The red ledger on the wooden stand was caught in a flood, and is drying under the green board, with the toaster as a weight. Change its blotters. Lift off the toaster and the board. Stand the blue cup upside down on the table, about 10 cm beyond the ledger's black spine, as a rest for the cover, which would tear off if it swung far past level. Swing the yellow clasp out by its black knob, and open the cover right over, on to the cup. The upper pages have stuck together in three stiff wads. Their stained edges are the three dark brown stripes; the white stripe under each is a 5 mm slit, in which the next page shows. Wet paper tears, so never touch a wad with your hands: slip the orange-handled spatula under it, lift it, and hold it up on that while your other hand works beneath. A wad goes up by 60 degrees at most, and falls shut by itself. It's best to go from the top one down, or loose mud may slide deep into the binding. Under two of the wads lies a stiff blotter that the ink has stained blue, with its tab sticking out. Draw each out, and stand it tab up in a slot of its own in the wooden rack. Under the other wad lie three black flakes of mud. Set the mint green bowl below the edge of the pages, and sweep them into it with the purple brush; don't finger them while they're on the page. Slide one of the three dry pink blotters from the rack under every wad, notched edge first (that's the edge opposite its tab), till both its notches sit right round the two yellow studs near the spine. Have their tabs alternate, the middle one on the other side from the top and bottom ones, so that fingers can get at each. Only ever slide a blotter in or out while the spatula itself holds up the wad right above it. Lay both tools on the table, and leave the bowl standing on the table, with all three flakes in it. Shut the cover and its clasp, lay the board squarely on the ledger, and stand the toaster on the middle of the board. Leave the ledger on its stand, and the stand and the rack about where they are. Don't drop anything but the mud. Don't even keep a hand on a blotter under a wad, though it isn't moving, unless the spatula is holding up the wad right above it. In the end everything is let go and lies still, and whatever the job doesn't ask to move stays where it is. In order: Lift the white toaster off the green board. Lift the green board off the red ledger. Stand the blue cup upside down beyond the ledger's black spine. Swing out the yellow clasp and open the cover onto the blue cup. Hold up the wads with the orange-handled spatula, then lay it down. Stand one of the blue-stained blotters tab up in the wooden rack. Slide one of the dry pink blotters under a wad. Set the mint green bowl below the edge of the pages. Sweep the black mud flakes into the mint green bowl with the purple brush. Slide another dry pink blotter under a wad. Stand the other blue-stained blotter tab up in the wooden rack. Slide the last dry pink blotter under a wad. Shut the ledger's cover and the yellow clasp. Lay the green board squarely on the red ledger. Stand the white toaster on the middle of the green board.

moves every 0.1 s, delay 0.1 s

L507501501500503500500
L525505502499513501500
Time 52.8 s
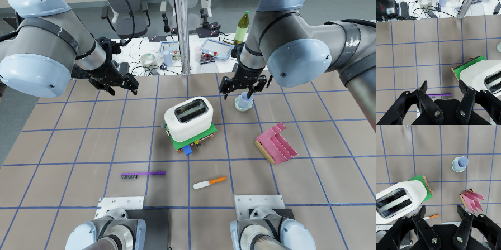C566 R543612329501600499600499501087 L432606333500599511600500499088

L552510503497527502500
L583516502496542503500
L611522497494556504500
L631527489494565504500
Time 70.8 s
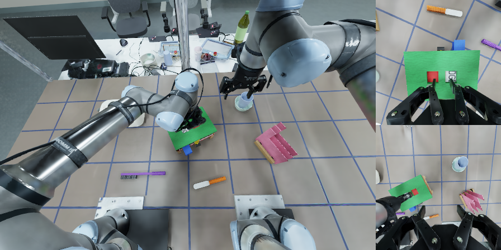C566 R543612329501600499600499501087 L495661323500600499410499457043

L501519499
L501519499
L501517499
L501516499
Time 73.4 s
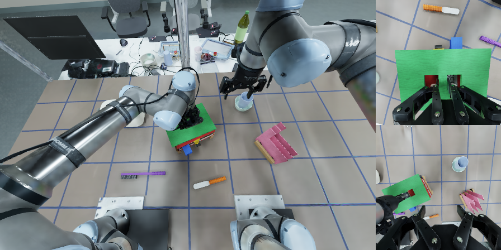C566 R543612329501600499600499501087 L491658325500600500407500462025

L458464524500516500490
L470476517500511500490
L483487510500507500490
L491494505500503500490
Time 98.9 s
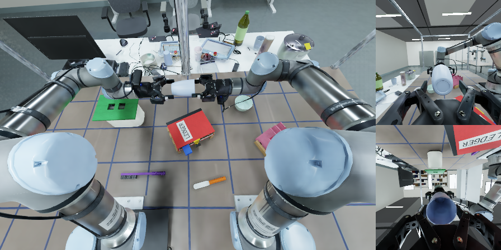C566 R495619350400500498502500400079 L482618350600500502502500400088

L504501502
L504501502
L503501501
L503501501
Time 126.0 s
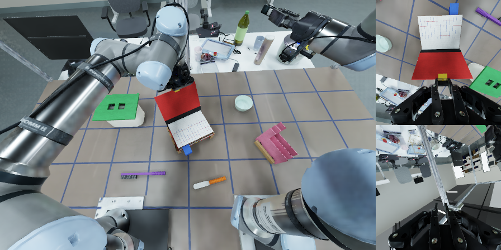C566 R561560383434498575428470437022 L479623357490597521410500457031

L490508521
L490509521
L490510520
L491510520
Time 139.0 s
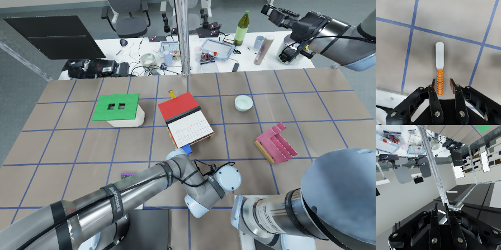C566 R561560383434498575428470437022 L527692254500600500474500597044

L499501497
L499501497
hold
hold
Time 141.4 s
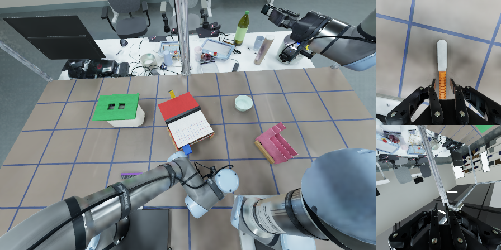C566 R561560383434498575428470437022 L527698252501600500474500597044

L499507499
L499507499
L499507499
L499506499
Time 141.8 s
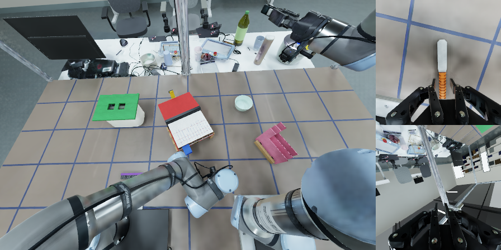C566 R561560383434498575428470437022 L527699252501600500474500597044

L499506499
L499506500
L499506500
L499506500
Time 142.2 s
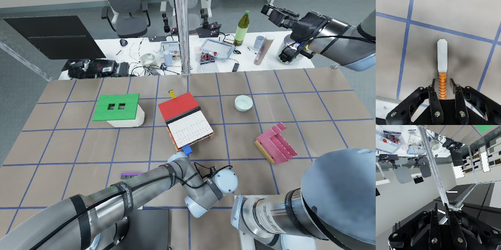C566 R561560383434498575428470437022 L527700252501600500474500597044

L499505500
L499504499
L499503499
L499503499
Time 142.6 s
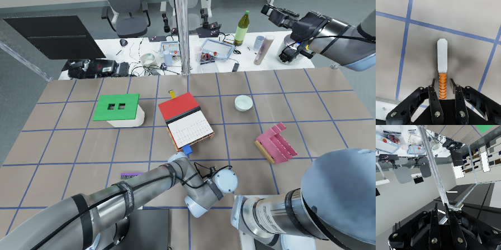C566 R561560383434498575428470437022 L527701252501600500474500597044

L500502500
L500502500
hold
hold
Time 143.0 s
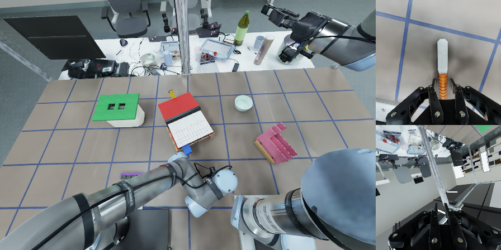C566 R561560383434498575428470437022 L527702252500600500474500597044

hold
hold
hold
L501499500500500500460
L500499500500500500460
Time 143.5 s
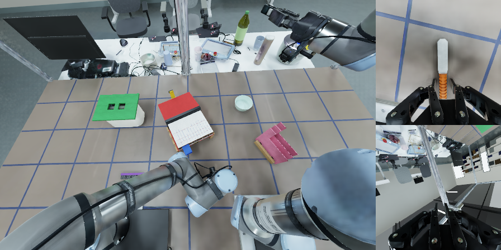C566 R561560383434498575428470437022 L527702252500600500474500597044

L500499500500500500460
hold
L500500500500500500471
L500500500500500500480
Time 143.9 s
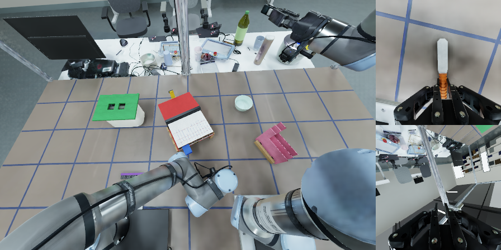C566 R561560383434498575428470437022 L527702252500600500474500597021

L500500500500500500480
L500500500500500500480
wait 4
L497478500500499501490
L494457500500498501490
L478445499501490503490
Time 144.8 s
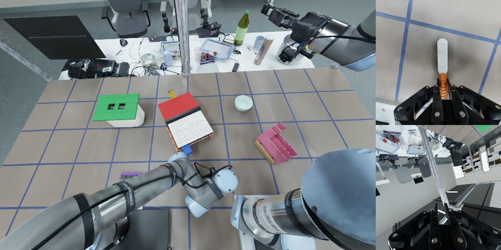C566 R561560383434498575428470437022 L527699252500600500474500597021

L462440498502483504490
L448442498502476506490
L437446496502472507490
L432448496502470508490
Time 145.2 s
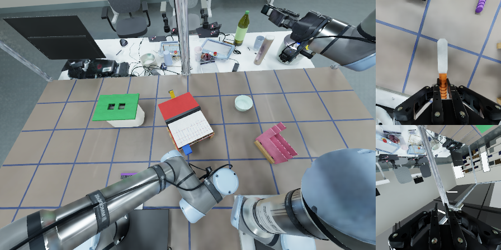C566 R561560383434498575428470437022 L520687252497600501463498593021

L429449495502469509490
L428449495502469509490
L428449495503468509490
L428450495503468509490
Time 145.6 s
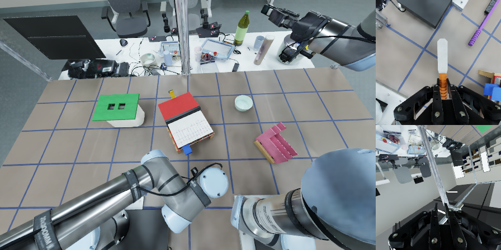C566 R561560383434498575428470437022 L504674251490599501441493581021

L428450495503468509490
L428450495503468509490
L428450495502468509490
L428450495502468509490
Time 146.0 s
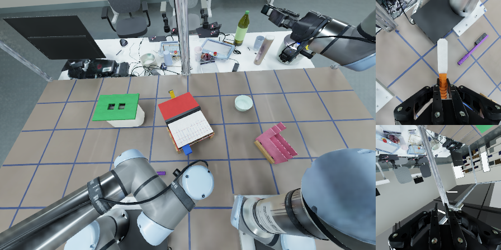C566 R561560383434498575428470437022 L487661250482598499423487562021

L428449495502468509490
L429449495503468509490
L429448495503468508490
L429448495503468508490
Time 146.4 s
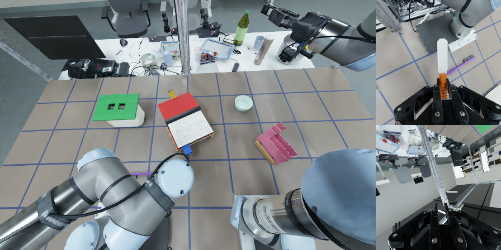C566 R561560383434498575428470437022 L469649249476597495410479539021

L429448495503468508490
L446461496502476506490
L463473497501483505490
L479485498501491503490
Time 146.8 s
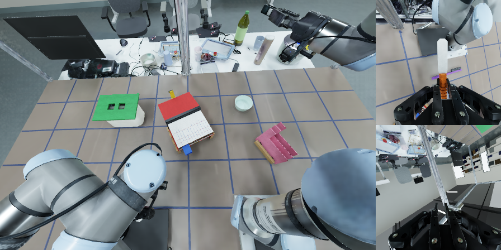C566 R561560383434498575428470437022 L452637248471595490405472513021

L490493499500495502490
L495497499
L498498500
hold
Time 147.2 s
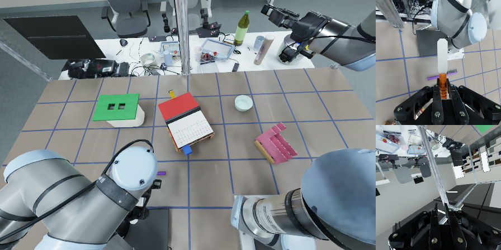C566 R561560383434498575428470437022 L449635248470595489405471509021

hold
hold
L501502501501499499490
L502504503502496499490
L503508507503491499490
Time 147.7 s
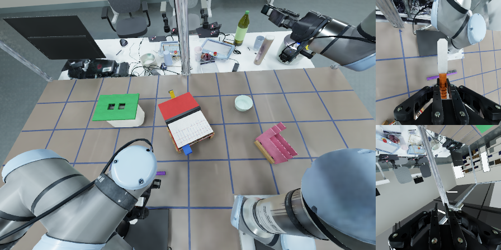C566 R561560383434498575428470437022 L449634248470595489405471508021

L504513511505485499490
L504518516506478499490
L505524521508472498490
L505528525509466498490
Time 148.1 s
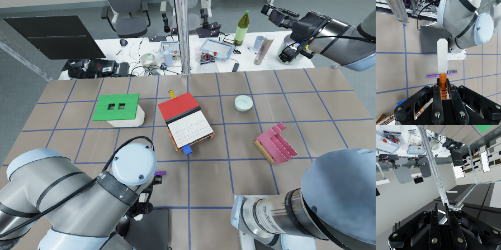C566 R561560383434498575428470437022 L450637251472595490404471497021

L505532529510460497490
L504535532511455497490
L503538535512451497490
L502540537512448497490
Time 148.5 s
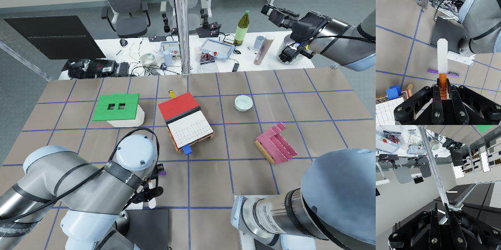C566 R561560383434498575428470437022 L451644257477597490410475464021

L500541538512446497490
L499542538512444496490
L497542537511443496490
L495541536511442496490
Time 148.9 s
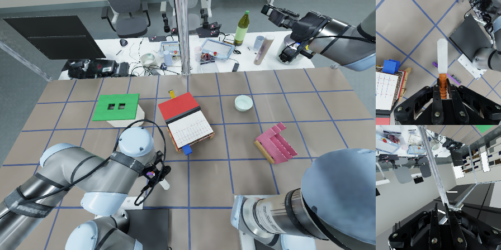C566 R561560383434498575428470437022 L451653267484598492434483426021

L493540535510442496490
L492538533509443496490
L491537531508446495490
L490534528507449495490
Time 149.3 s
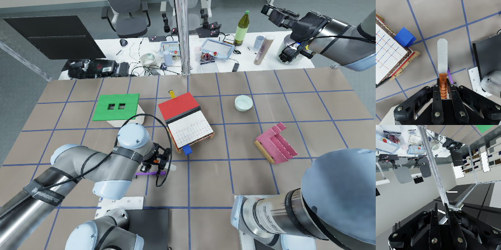C566 R561560383434498575428470437022 L450662275491599494476492403021

L490532526506452495490
L490528522505456496490
L491525519504461496490
L492521515503467496490
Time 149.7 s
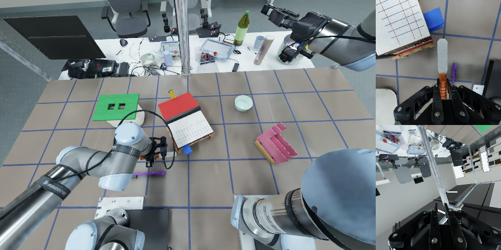C566 R561560383434498575428470437022 L447670283497600498521498402021

L493517512503474497490
L495513508502482498490
L497509505501488499490
L499506502501494499490
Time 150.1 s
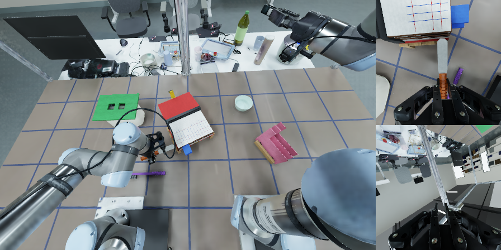C566 R561560383434498575428470437022 L446674286499600500539500408021

L500504501500497499490
L500503500
L500502499
hold
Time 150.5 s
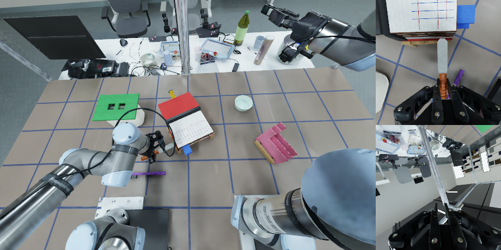C566 R561560383434498575428470437022 L445674286500600500543500410021

hold
hold
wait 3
R488489496497506502500
R476478491493513503500
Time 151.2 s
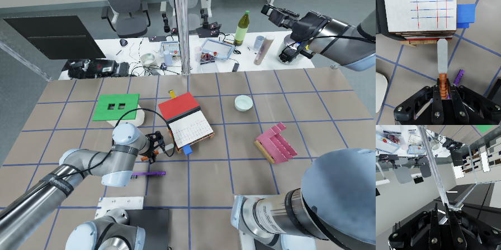C566 R561560383435498576428470437022 L445675286500600500543500410021

R464468486490519505500
R456461483488524506500
R465468485491519504500
R476477488493514503500
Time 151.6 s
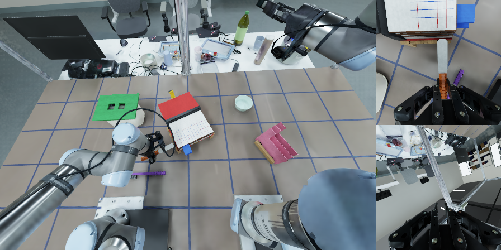C566 R553554381445501584422463450022 L445675286500600500543500410021

R486487492496508501500
R493493495498504501500
R497496497
R498497498
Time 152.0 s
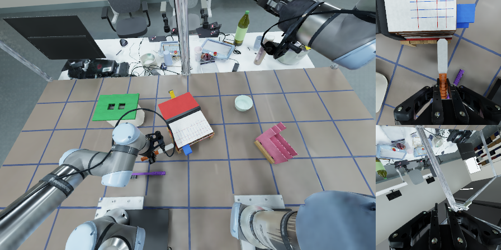C566 R549550379453504588418460459022 L445675286500600500543500410021

R499498499
hold
hold
hold
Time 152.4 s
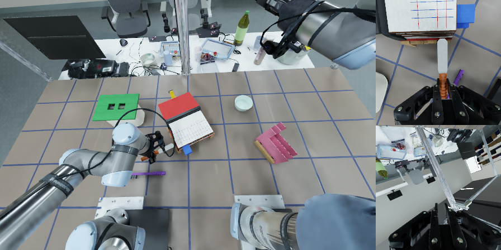C566 R548549379454504589418459459022 L445675286500600500543500410021

R497503500
R488511499497500503500
R474525497494501508500
R456542493489502513500
R438560486485503518500
R421577476480504522500
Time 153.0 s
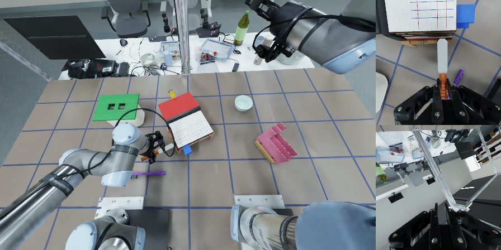C566 R543554378454505589420453461022 L445675286500600500543500410021

R408593462477505526500
R426576466481504521500
R420587452479505522500
R418597436477506523500
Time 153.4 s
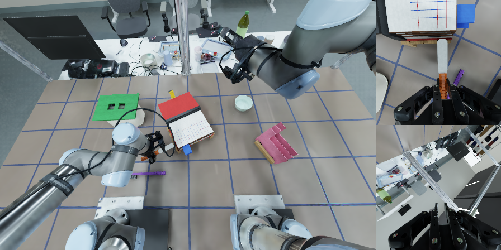C566 R523572371455512589430433474022 L445675286500600500543500410021

R435579445482505518500
R431592427479507520500
R451569443485505515500
R448583423482507517500
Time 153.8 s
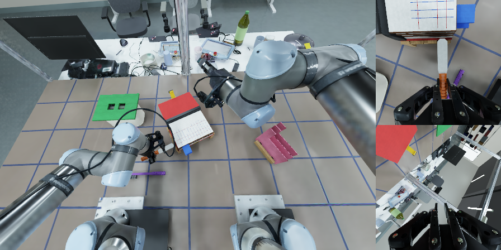C566 R506593358457519588442419489022 L445675286500600500543500410021

R449595403480509519500
R460579418483508516500
R465589400482509517500
R478565425487507512500
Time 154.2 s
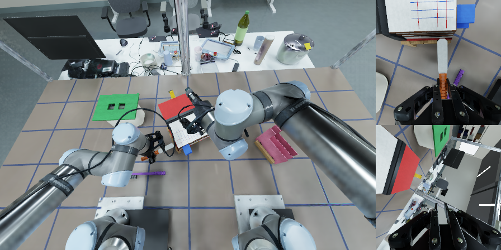C566 R493613338459526587454411505022 L445675286500600500543500410021

R484574408486509514500
R492580395486510515500
R497565413489508512500
R505568405488509513500
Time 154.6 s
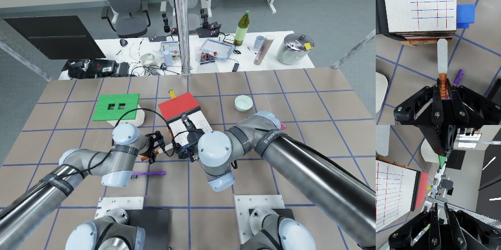C566 R488630317462531587466408519022 L445675286500600500543500410021

R515566404489509512500
R522565403490510512500
R527560408491509511500
R528550423493508509500
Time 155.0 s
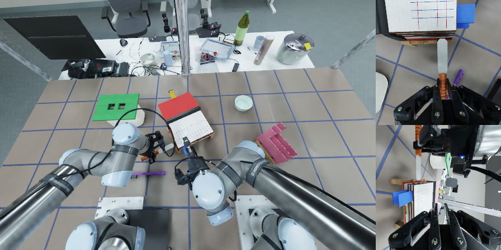C566 R490646294465536587478407529022 L445675286500600500543500410021

R524537443495506507500
R518524463497504505500
R511514479498502503500
R507508489
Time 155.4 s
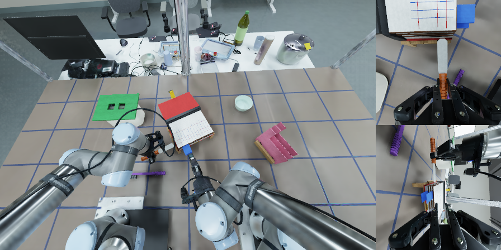C566 R496655279467537587486407535022 L445675286500600500543500410021

R504504494
R502503497
R502502498
R501502499
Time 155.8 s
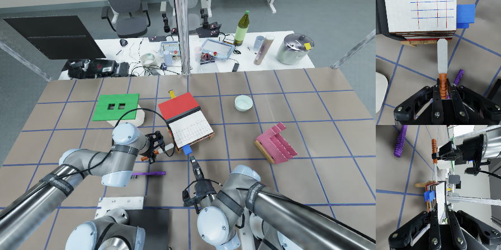C566 R497657277467538587487407535022 L445675286500600500543500410021

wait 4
L501500500
L502500501
L503500501
L504500501
L504500502
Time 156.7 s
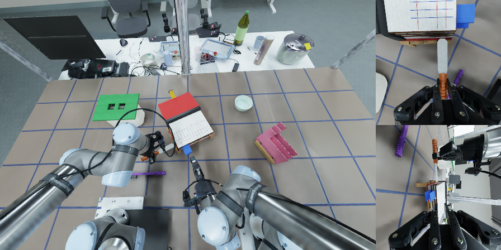C566 R497657277467538587487407536022 L446675286500600500543499410021

L504500502
L504500502
L504500502
L504499503
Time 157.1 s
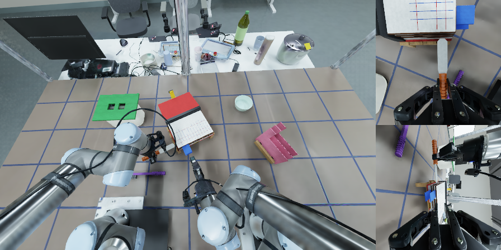C566 R497657277467538587487407535022 L447675286500600499543499410021

L504499503
L504499503
L504499503
L504499503
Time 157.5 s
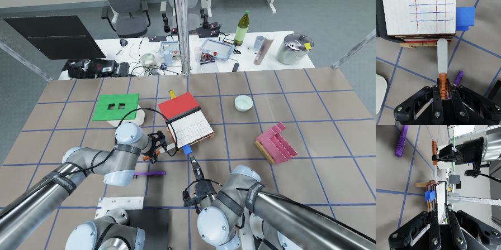C566 R497657277467538587487407535022 L447675286500600499543499410021

L504499503
L504499503
L504499503
L504499503
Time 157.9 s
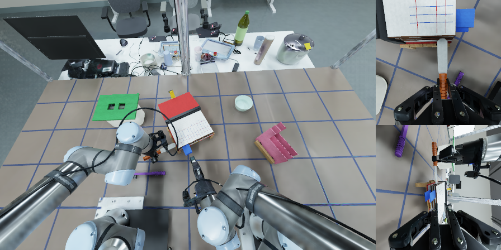C566 R497657277467538587487407535022 L448675287500600499543499410021

L504499503
L504499503
L504499503
L504499503
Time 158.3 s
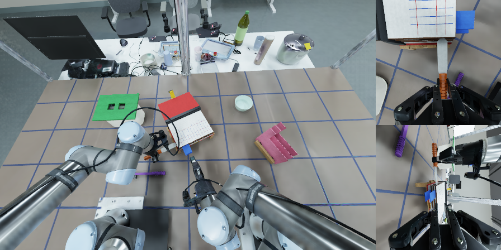C566 R497657277467538587487407535022 L449675287500600499543499410021

L504499503
L504499503
L504499503
L504499503
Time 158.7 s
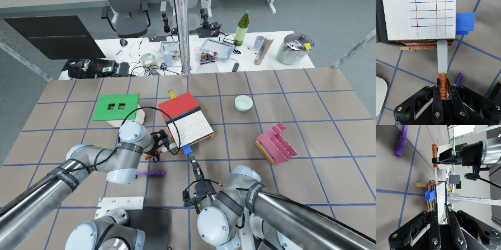C566 R497657277467538587487407535022 L450675287500600499543499410021

L504499503
L504499503
L504499503
L504499503
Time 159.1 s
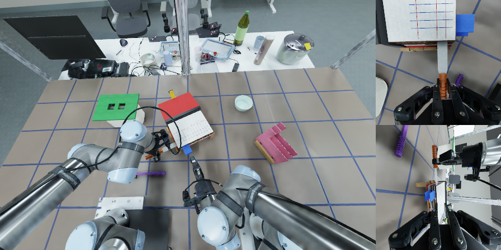C566 R497657277467538587487407535022 L451675288500600499543499410021

L504499503
L504499503
L504499503
L503499502
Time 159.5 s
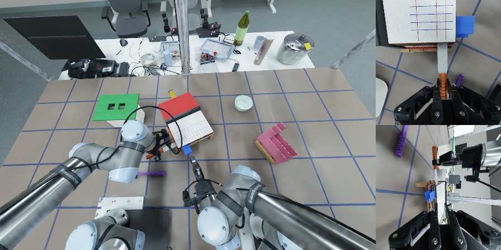C566 R497657277467538587487407535022 L452675288500600499543499410021

L502499502
L501499502
L501499501
hold
R498505502504503500494 L501497501
R496510504508506501494 L500495500
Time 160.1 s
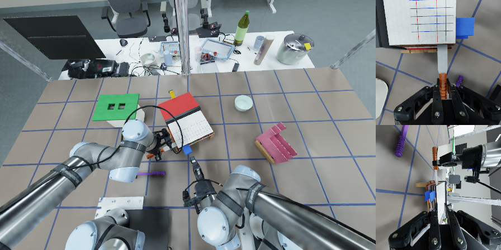C566 R497657277467538587487407535022 L452675289500600500543500410021

R494515506511509502494 L500494500
R493518507513511502490 L501489500
R492520507514512503500 L502485501
R492521507514512503500 L504481502
